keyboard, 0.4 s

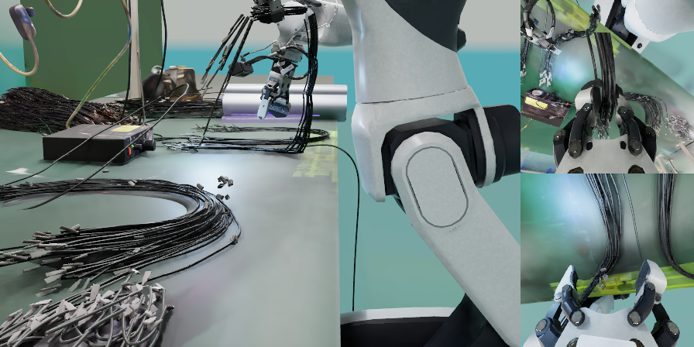R 21 201 1619, -29 96 2, 36 8 93, 103. L 30 -35 1388, 30 95 11, 45 -4 -89, 13. Camera 292, 0 21 98, 100 0 0

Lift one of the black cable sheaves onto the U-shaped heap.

R> x1 L> d3 r13 w2 q1 x13
